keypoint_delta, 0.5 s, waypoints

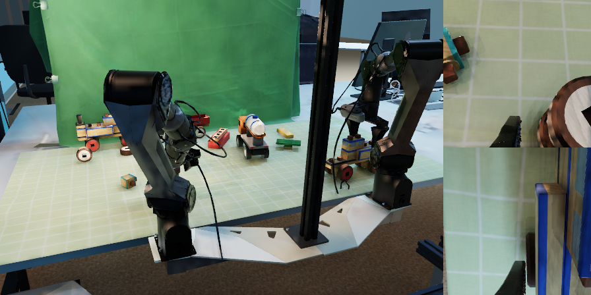R 450 388 1072, 1 100 1, -43 0 90, 84. L -144 419 929, -24 71 66, 94 0 34, 78. Camera 499, 0 36 93, 100 0 0

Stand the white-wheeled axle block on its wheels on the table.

R500500500498500504501501496 L499501508505498502497501498
